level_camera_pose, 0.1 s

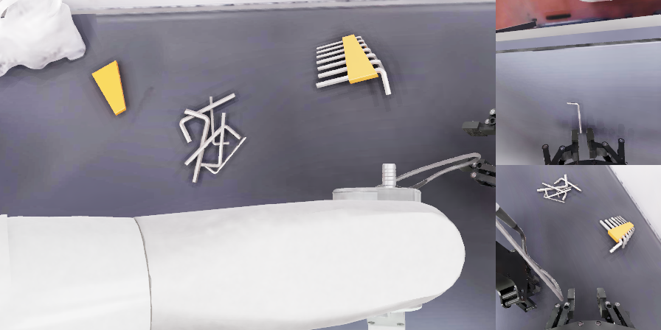R 193 623 168, -63 75 23, 34 0 94, 30. L 133 699 91, 25 96 14, -97 25 5, 11. Camera 720, -4 97 24, 100 4 0
R548656292437575523534500594030 L533675273525596514403525505011

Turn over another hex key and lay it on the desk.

R548656292437575523535500594030 L534672273526596515403525505011
